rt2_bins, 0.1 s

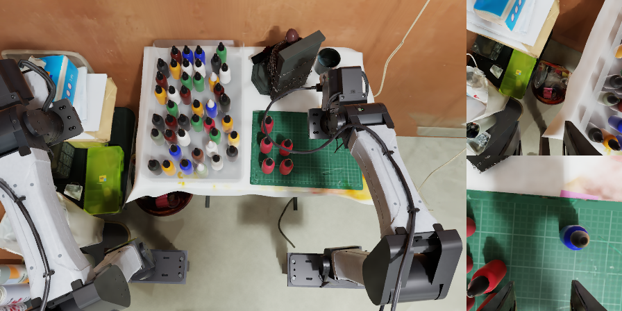R 334 -195 140, 38 2 -93, 7 -100 0, 39. L 264 353 278, 44 20 -88, 42 -91 0, 31. Camera 4 7 897, 31 1 -95, 3 -100 0

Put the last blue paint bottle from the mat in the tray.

0 130 124 126 128 127 126 153 128 128 128 128 128 128 177
